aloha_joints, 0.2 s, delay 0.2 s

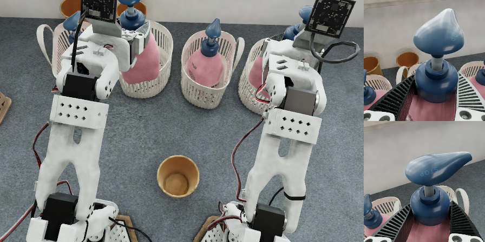R joints 8 -20 -6 47 -90, 272 -178 256, 91 -23 -35, -24 -97 1, 35. L joints 4 -16 -8 45 -89, 283 68 252, 93 -15 -34, -16 -99 -1, 35. Camera -13 4 553, 43 -5 -90, 2 -100 6
[0.064, -0.287, -0.148, 0.793, -1.552, 0.31, 0.136, -0.353, -0.108, 0.824, -1.566, 0.30]

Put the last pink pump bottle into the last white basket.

[0.058, 0.034, -0.475, 0.765, -1.548, 0.20, 0.159, -0.002, -0.439, 0.781, -1.563, 0.20]
